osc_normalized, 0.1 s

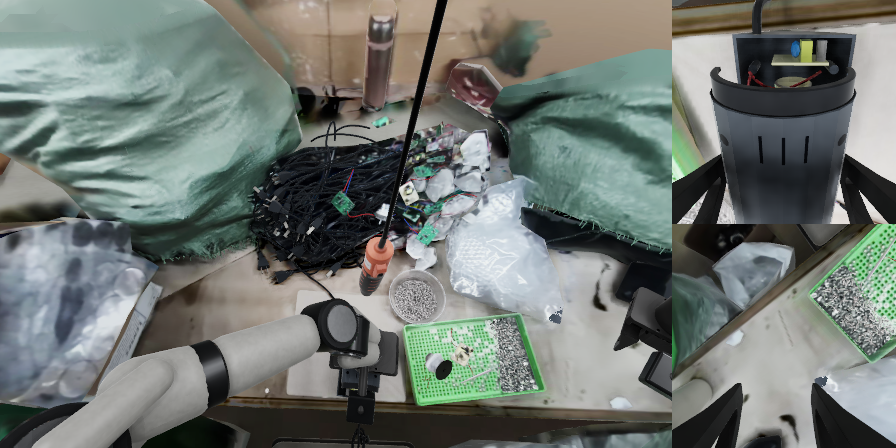R 381 -419 233, -28 1 -96, 60 78 -17, 43. L 386 -29 73, 0 -1 -100, 9 100 -1, 69. Camera 296 8 788, 46 3 -89, 3 -100 -2

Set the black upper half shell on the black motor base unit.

[0.000, 0.000, 0.000, 0.000, 0.000, 0.000, 0.03, -0.003, 0.002, -0.009, 0.000, 0.000, 0.000, 0.37]
